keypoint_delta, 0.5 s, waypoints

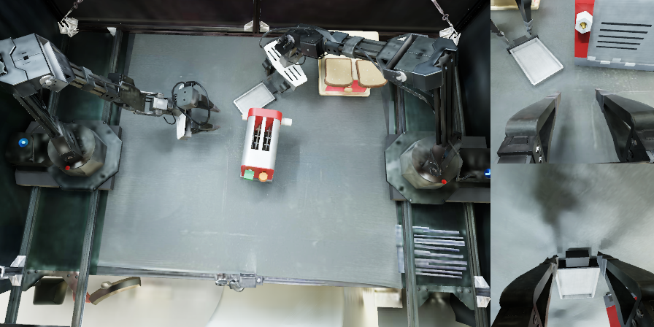R 81 1014 516, -15 98 -10, 56 0 -83, 46. L -87 980 395, 88 48 0, 0 -1 -100, 41. Camera 1035, -1 97 26, 100 1 0

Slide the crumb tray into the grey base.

R498507498502500496497500504 L500500500500500495500500504
